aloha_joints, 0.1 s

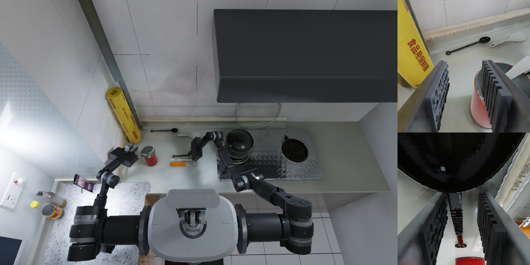R joints -56 104 76 -51 21 80 104, 558 21 16, -2 43 -90, -100 -4 0, 23. L joints 80 77 -75 -116 -21 59 3, 519 366 211, 80 -39 -46, -43 -90 1, 26. Camera -130 -2 1444, 52 -3 -85, -2 -100 2
[1.398, 1.346, -1.307, -2.026, -0.364, 1.025, 0.049, 0.32, -0.969, 1.811, 1.332, -0.885, 0.373, 1.405, 1.816, 0.29]

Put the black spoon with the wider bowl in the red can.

[1.400, 1.348, -1.305, -2.024, -0.364, 1.021, 0.051, 0.31, -0.975, 1.809, 1.326, -0.893, 0.370, 1.398, 1.823, 0.29]
